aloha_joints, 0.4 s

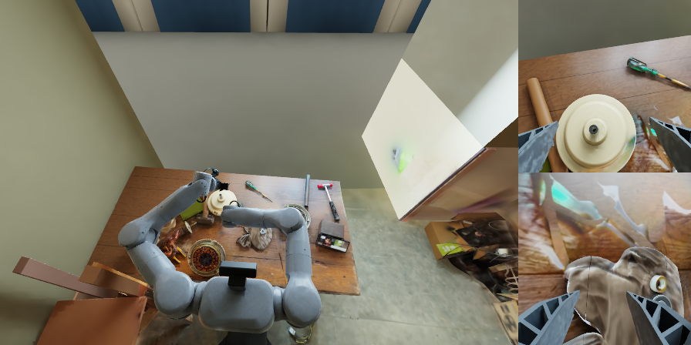R joints -1 -89 -23 -80 162 6 -83, 430 15 57, 28 -32 -90, -6 -95 32, 41. L joints 5 -38 -13 -96 -134 50 59, 557 181 246, 56 -10 -82, -17 -98 1, 82. Camera -95 -62 1204, 62 3 -78, 6 -100 1
[0.086, -0.664, -0.226, -1.682, -2.338, 0.873, 1.026, 1.00, -0.016, -1.548, -0.405, -1.397, 2.836, 0.103, -1.451, 0.50]

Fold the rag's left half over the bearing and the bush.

[0.086, -0.664, -0.226, -1.682, -2.338, 0.873, 1.026, 1.00, 0.010, -1.708, -0.458, -1.307, 2.846, 0.019, -1.500, 0.49]
